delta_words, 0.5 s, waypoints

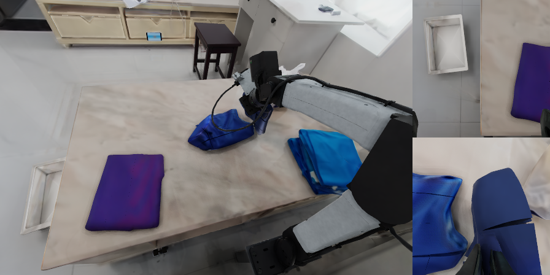R 220 402 472, 18 72 67, 76 -53 37, 9. L -382 255 128, -12 88 46, 96 -1 27, 98. Camera 1011, 10 80 59, 99 -12 0

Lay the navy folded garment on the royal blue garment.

R left 124 down 51 near 61 tipaway 3 cw 2 tipleft 4 close 9 L right 0 tipaway 0
